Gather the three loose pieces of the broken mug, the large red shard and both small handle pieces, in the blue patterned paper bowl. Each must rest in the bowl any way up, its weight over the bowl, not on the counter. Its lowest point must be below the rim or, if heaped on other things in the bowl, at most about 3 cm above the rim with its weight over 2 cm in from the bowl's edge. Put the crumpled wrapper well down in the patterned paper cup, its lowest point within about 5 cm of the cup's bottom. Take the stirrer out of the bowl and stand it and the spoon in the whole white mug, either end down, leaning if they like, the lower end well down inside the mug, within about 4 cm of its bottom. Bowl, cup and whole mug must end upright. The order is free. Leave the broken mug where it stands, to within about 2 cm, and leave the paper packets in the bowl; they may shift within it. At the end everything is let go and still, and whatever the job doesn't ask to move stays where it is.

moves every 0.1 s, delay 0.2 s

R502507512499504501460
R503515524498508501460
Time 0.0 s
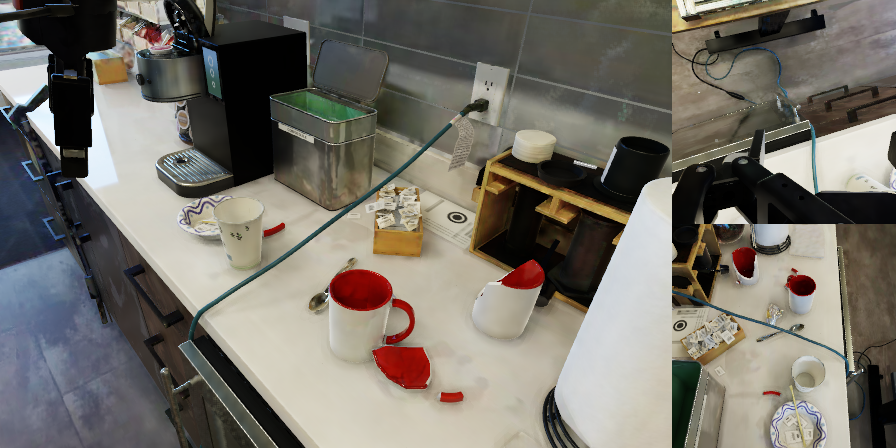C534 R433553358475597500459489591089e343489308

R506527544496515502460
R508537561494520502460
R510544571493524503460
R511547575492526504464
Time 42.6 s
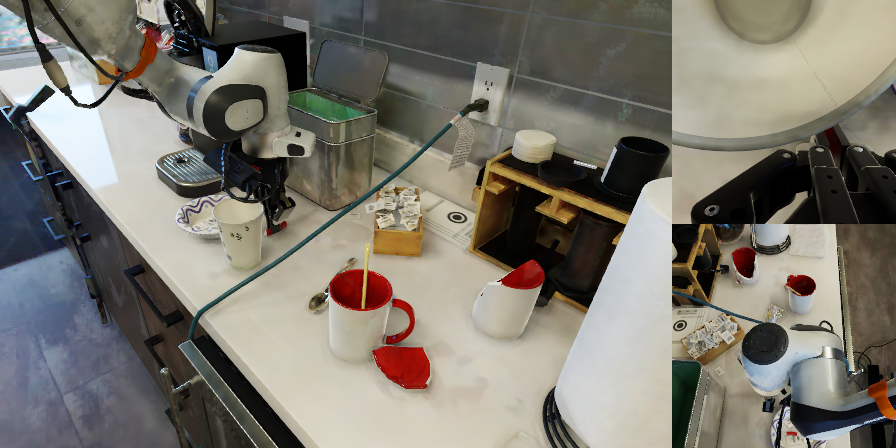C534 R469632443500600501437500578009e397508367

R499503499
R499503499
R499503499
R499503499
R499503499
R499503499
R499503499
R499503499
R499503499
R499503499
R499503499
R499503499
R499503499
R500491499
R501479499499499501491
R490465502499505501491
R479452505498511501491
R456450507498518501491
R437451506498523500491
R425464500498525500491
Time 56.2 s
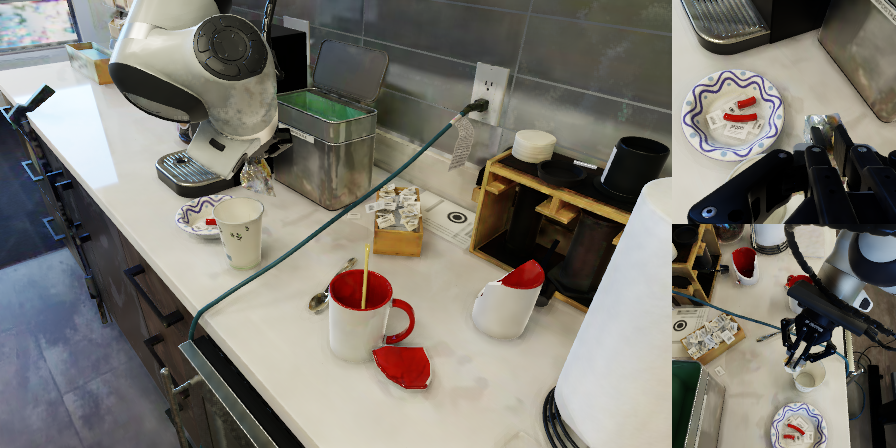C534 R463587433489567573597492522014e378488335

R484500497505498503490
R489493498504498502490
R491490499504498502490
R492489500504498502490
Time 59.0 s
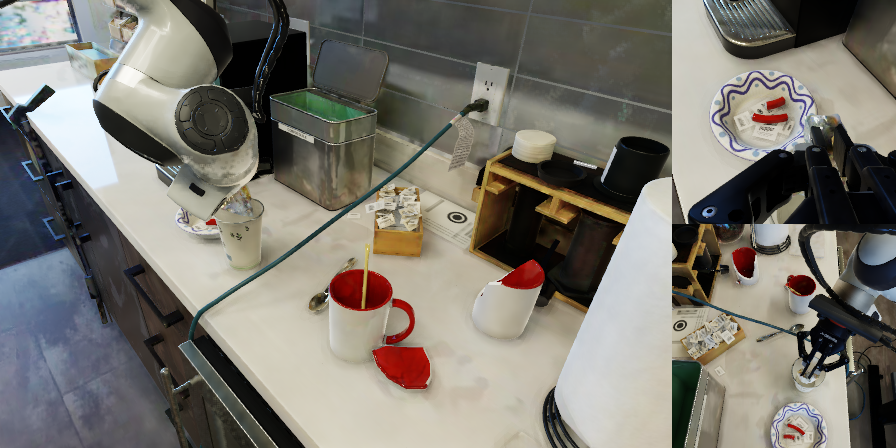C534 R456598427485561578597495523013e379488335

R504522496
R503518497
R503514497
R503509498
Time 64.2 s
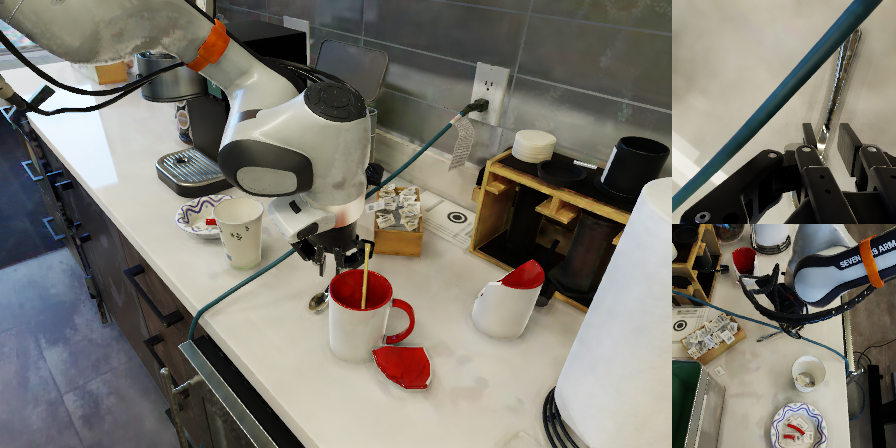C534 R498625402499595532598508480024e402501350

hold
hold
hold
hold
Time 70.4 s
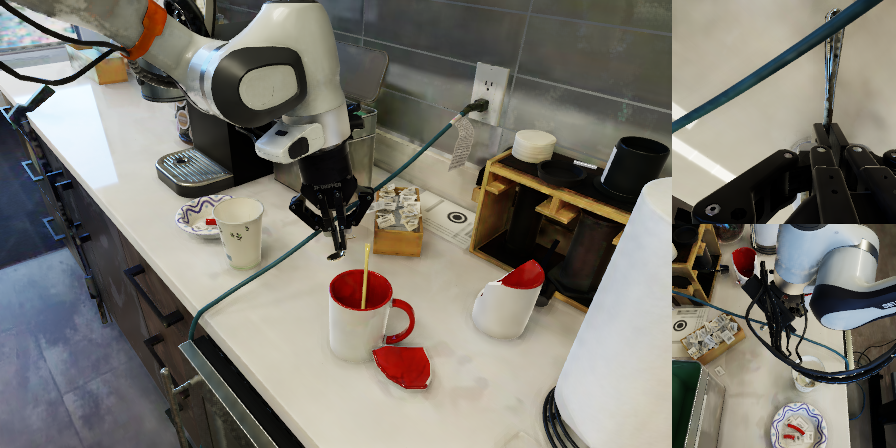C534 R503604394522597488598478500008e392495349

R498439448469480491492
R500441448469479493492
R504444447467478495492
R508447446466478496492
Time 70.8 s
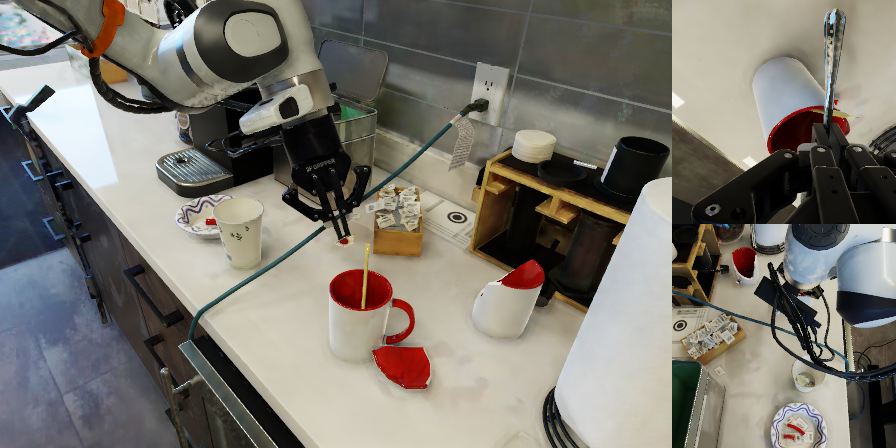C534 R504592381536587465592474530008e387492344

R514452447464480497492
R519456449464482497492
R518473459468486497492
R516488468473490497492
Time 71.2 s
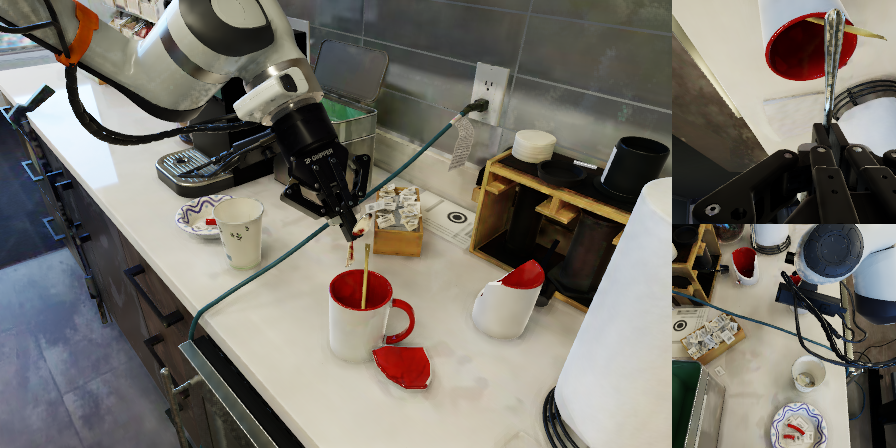C534 R507584369546573450582486555008e384490342

R507507484483495497492
R500519496491499497492
R498523504496501495492
R498524509499501493492
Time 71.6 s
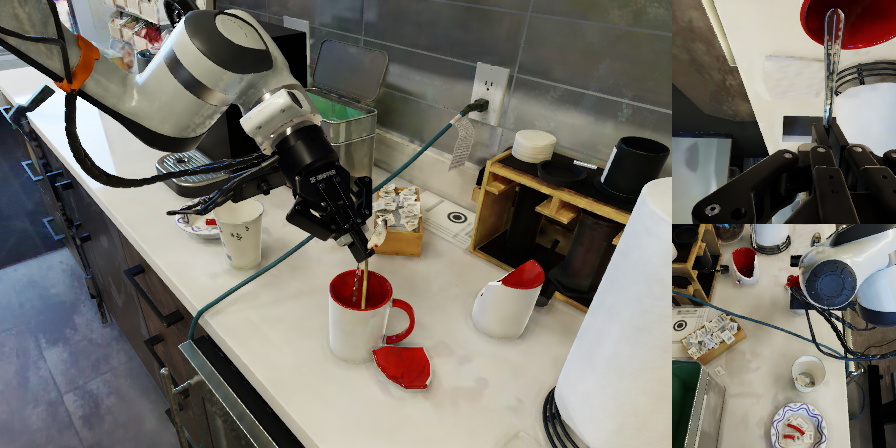C534 R509589361551561439575504567008e386492345

R500520509500501493492
R502516508500501492492
R505507506501501492492
R506501505501501492492
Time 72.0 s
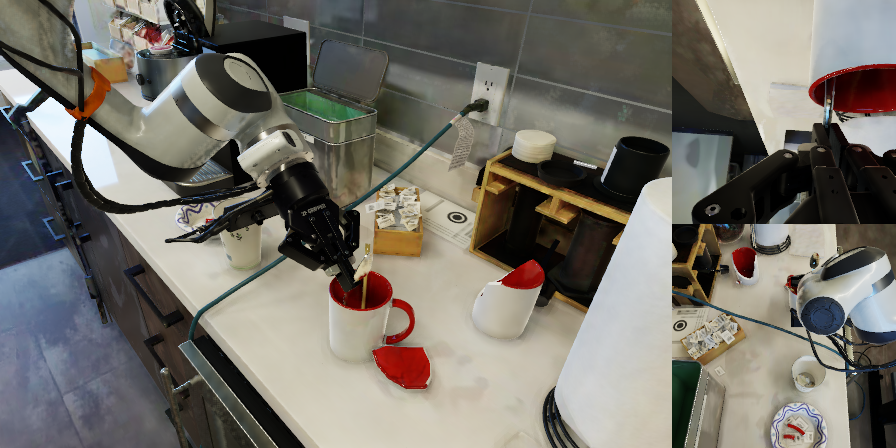C534 R505602364550561438574506566008e389495350

R508491503501501492492
R508487502501502493492
R508485501501502493516
R508483501501502493516
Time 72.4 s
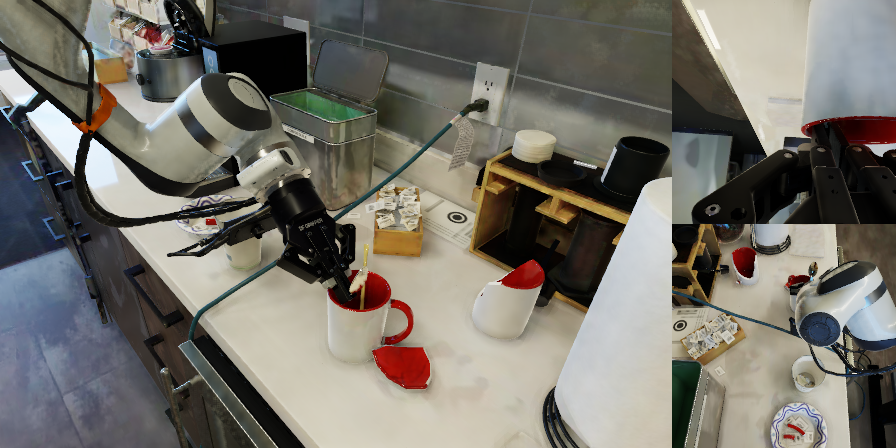C534 R505606365551560438574505567008e391496353

R508483501501502493516
R508483501501502493506
R508483500501501494500
R506485500500500495500
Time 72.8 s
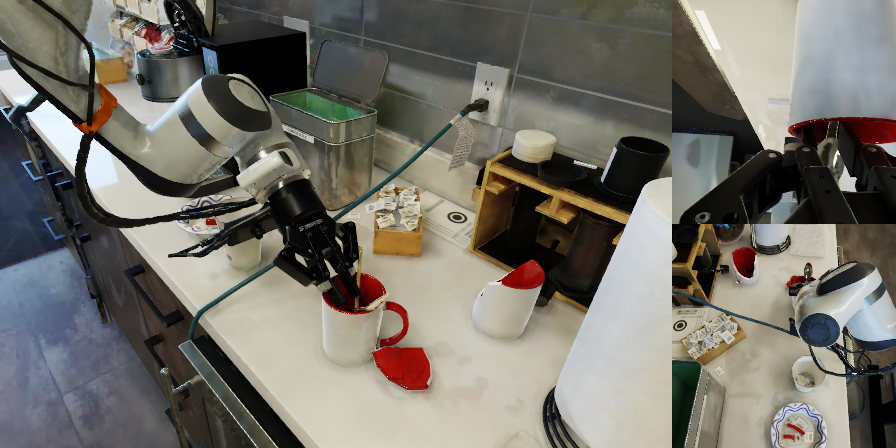C534 R505606365551560438575504566024e391496353

R503488498500500497500
R500492498
R498495498
R497497498
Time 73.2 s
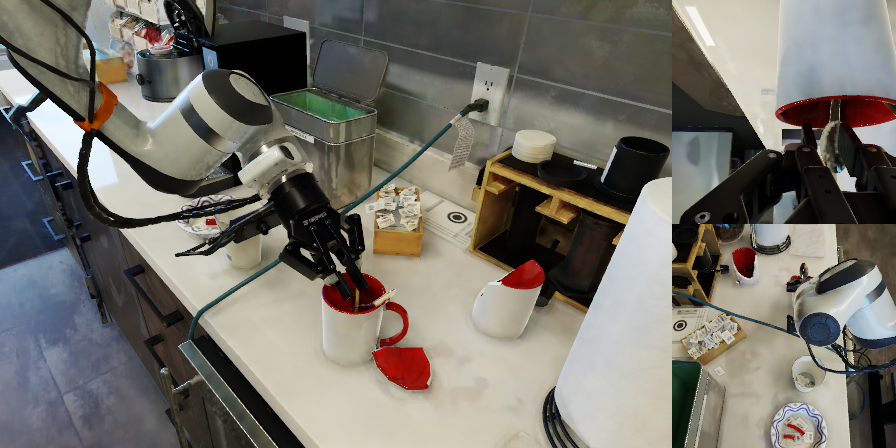C534 R508603366554558439575499566024e391496353

R497499498
R497501498
R498502498
R498502498
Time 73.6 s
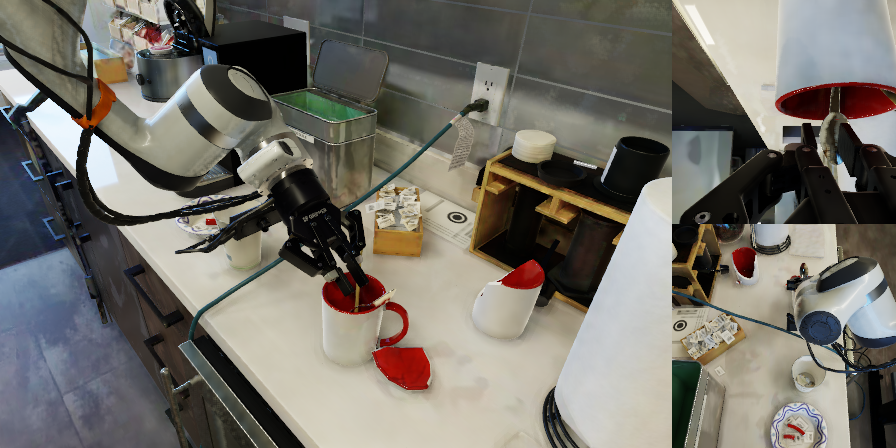C534 R507602366554557439575499566024e390496352

R499501499
hold
hold
hold
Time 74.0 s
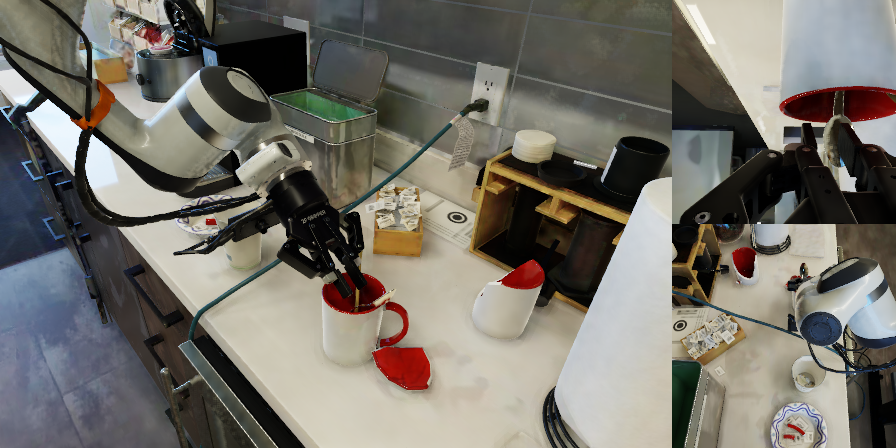C534 R507602365554557438575500566024e390495352

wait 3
R494489507
R487478514499500500500
R494471510502500504500
R502469504506499508500
R519474489512499515500
R533479478516499519500
R544487473521498523540
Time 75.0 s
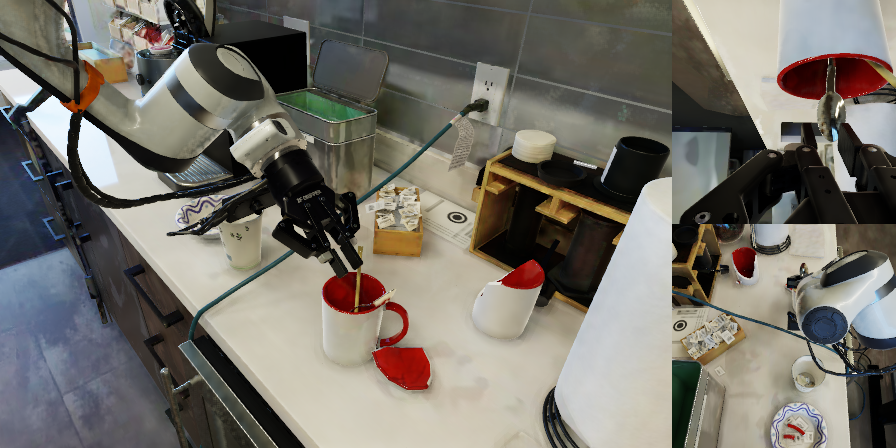C534 R506593367552561440575501566024e388493347

R549493473523496523540
R549504480524495524540
R549514486524494523540
R548529495524494523540
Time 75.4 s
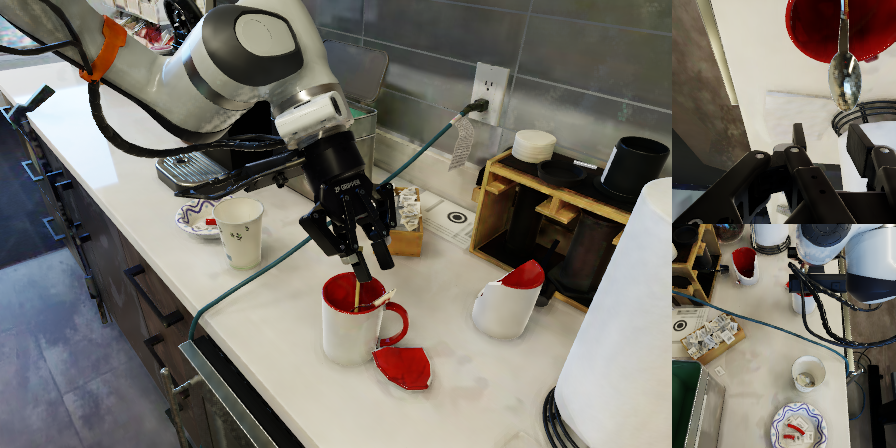C534 R514589357536581454574505567042e390492342

R548540500524494523533
R543551505523494523523
R540556508523494524514
R531557513524494524505
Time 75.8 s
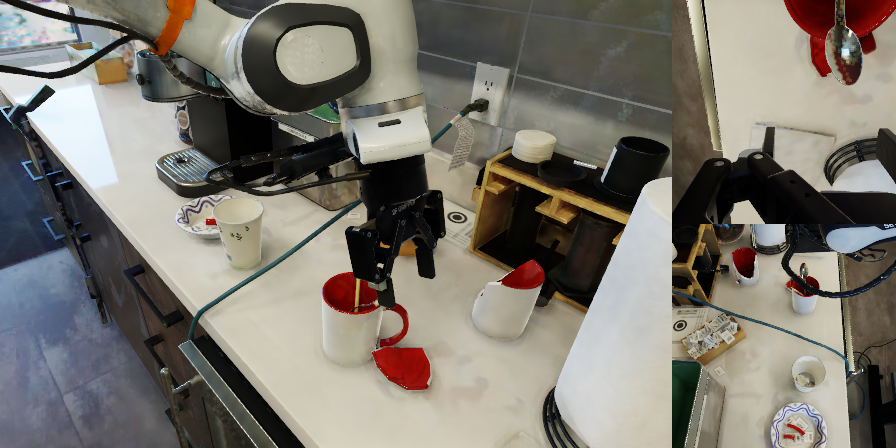C534 R523594352516596478570504571080e400497342

R524557517525493524500
R514557520524493521500
R506556522522494517500
R504551520515496511500
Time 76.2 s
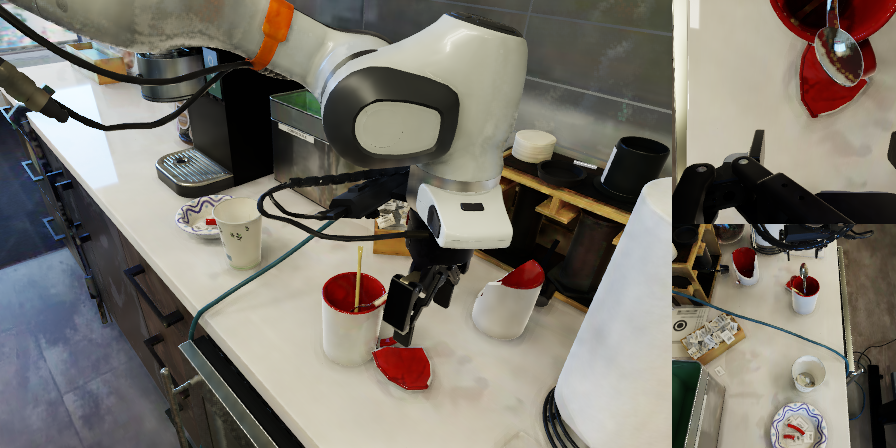C534 R527610353490599503564504577089e417510342

R503545518509498506500
R504530515506499502500
R506518512505500501500
R509509508504501499500
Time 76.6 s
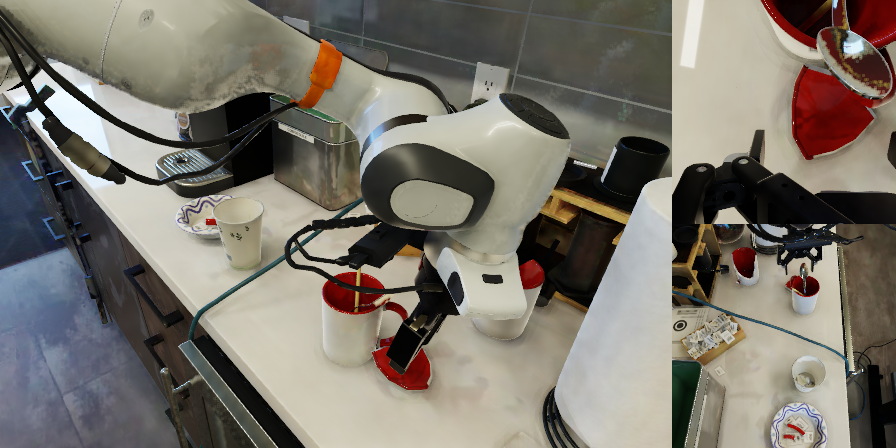C534 R526621356481598511561503579089e424518340

R510507506504501499500
R509507505504501499500
R509508505504501499500
R508509504503501499500
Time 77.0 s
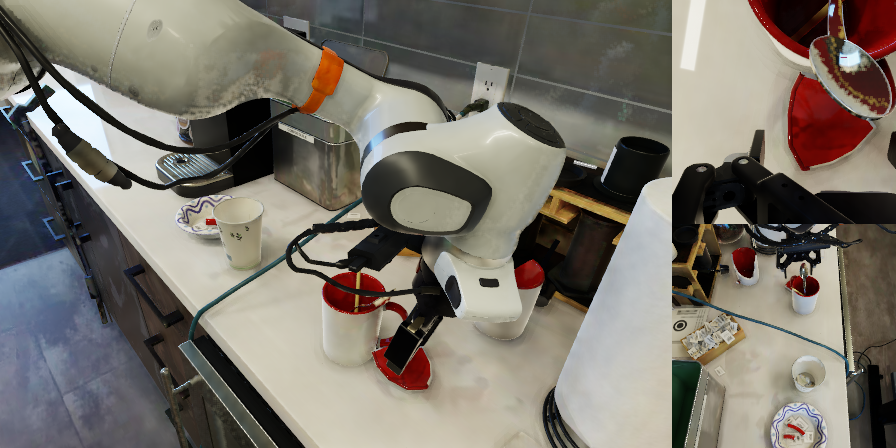C534 R525623357480597512561503579089e425519341

R508508502
R506506501
R503503501
hold
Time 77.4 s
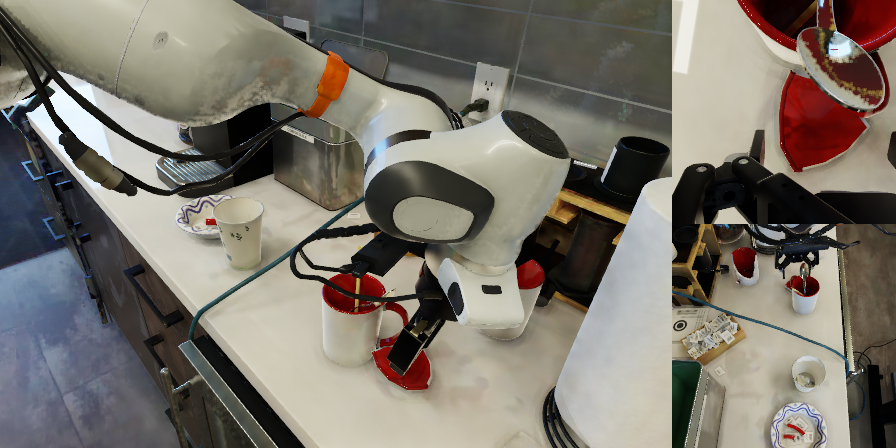C534 R527624358481597514561501579089e426520340

R500498501
R499498501
R499498500
R498499499
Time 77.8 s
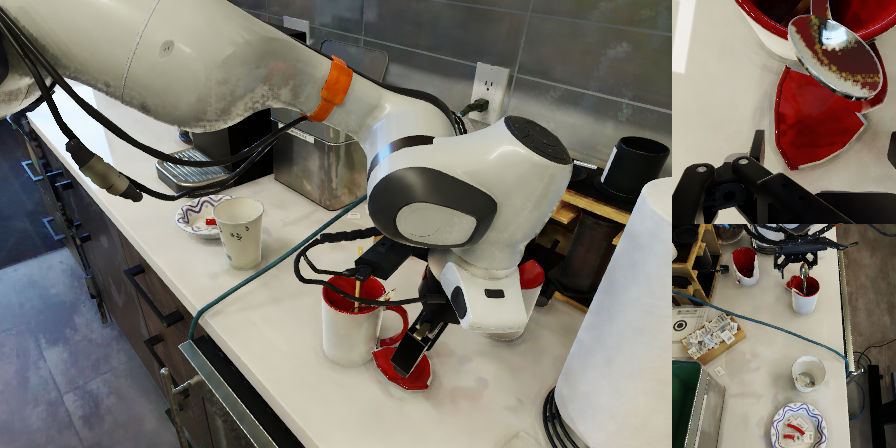C534 R528625358481597515561500579089e427521340

R498499499
R498499499
R498499499
R498499499
R498499499
R497504500500499501500
R496509500500497501500
R495515501500497501500
R494520501
R495522502
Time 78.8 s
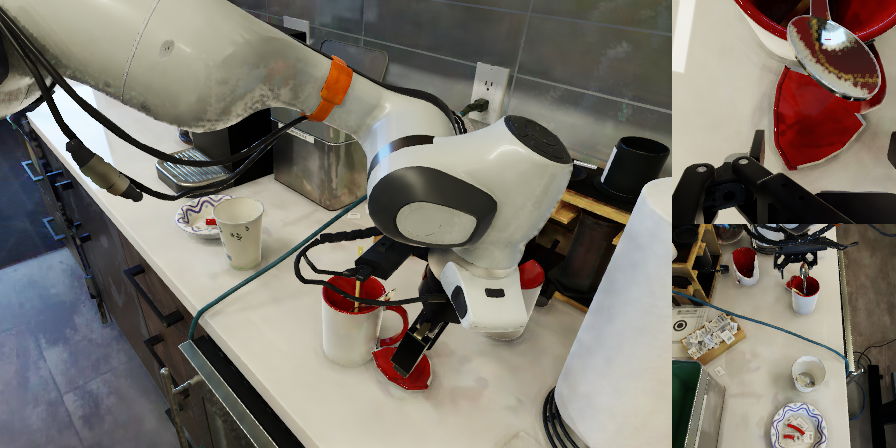C534 R528626358481597515561500580089e427522340

R496523502
R497520502
R498517502
R499512502
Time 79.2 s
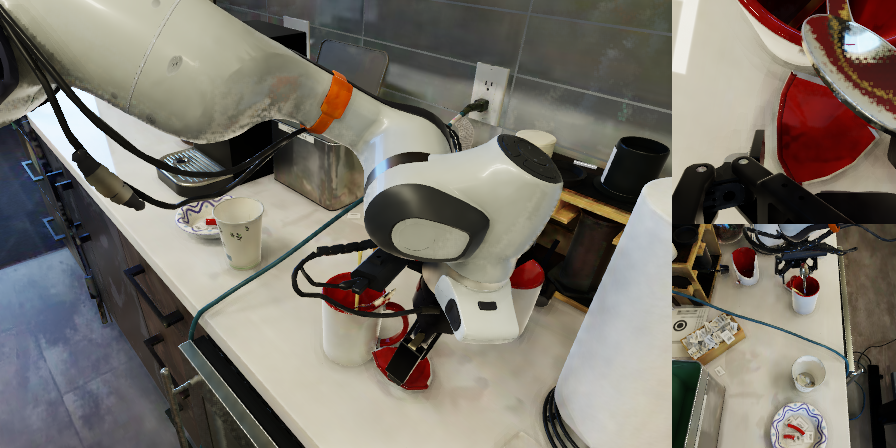C534 R526631359480597514560501580089e427523341

R499509502
R500506502
R500505502
R500504502
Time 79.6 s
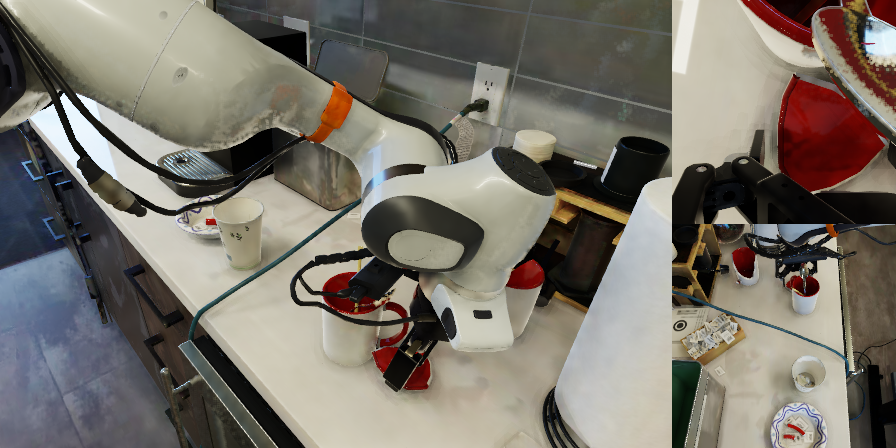C534 R526633359480597514560501580089e428523341

R500504502
R500504502500499499460
R500503501500499499460
R500502501500499500460
R499501501500500500460
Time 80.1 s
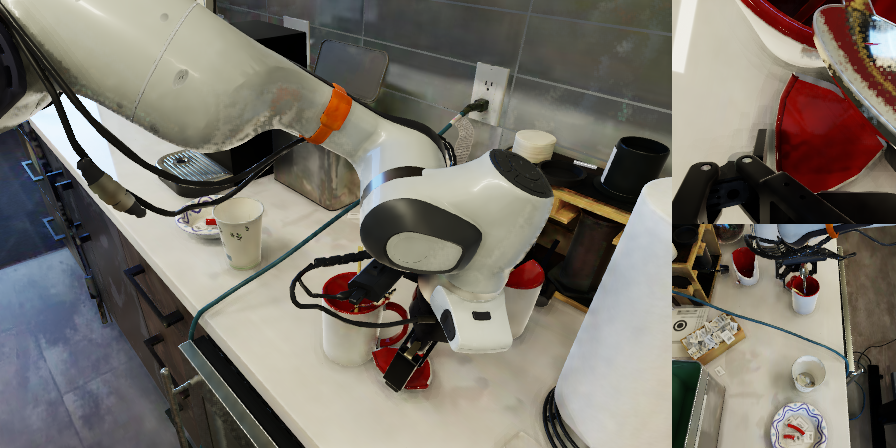C534 R526634359480597514559500581081e428523341

R499501501500500500460
R499501501500500500460
hold
hold
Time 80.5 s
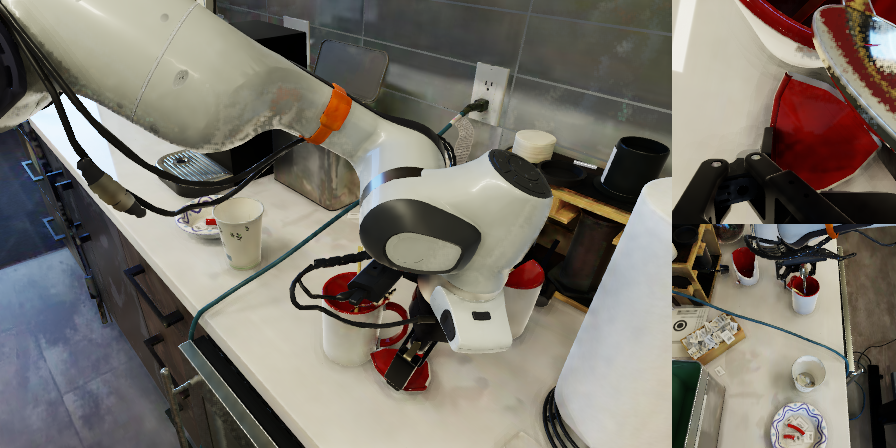C534 R526634359480597515559500581077e428523341

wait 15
R506500490
R512498482
R525489478500499498490
R536479477500498496490
R548461487500498492490
R555445498500497489490
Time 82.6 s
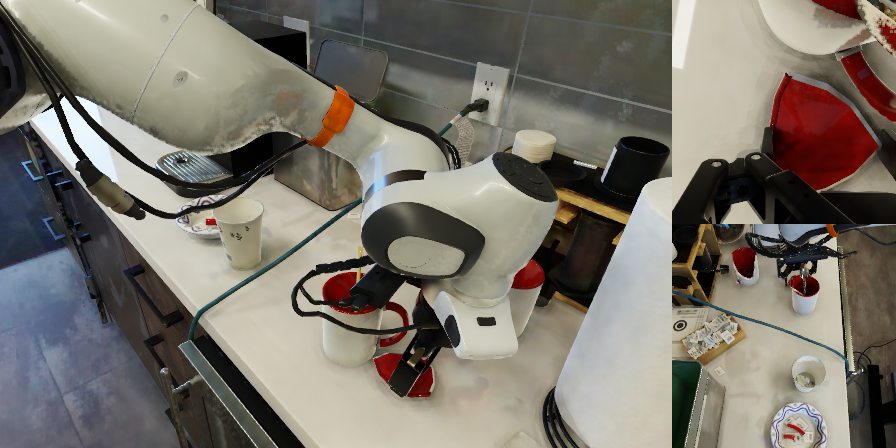C534 R529633355483597514558499581077e428524340

R542435521500498490490
R526432539500499492490
R501437556500502496490
R482441567500505499490
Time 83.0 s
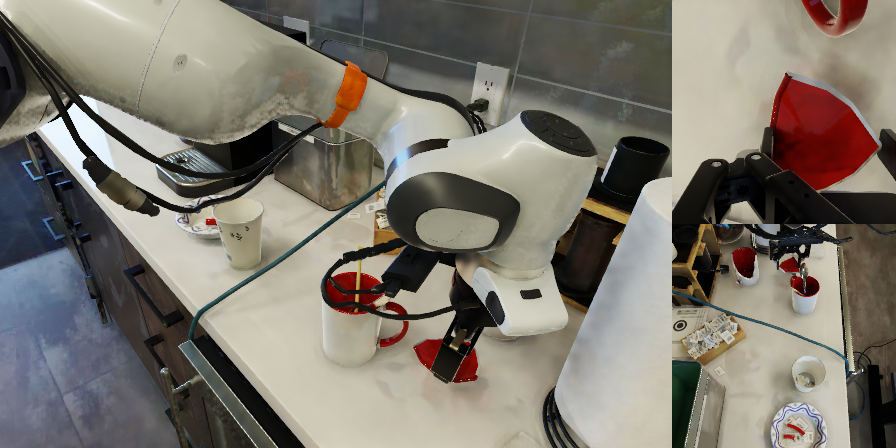C534 R542620358495599515556490583077e428524341

R465448571500507501490
R454454569500507503490
R445462564499508503490
R442467560499508503490
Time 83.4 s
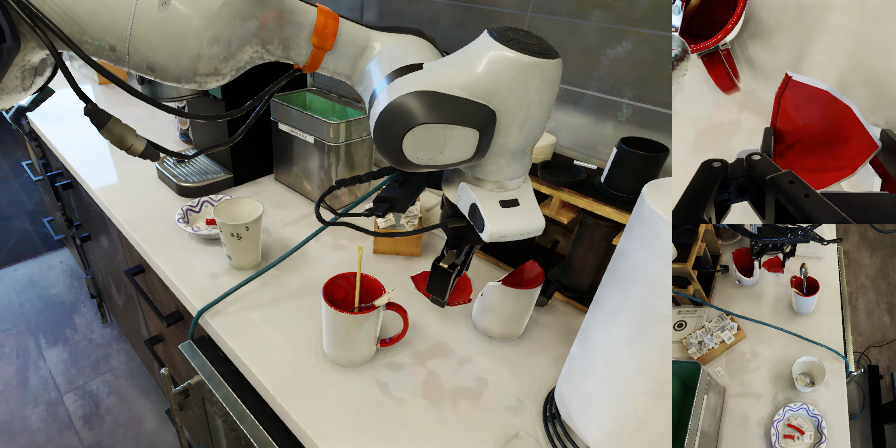C534 R538607381498598518558487581077e423519346

R441472558498508502490
R440476557498508502490
R438480556498509502490
R438483556498509502490
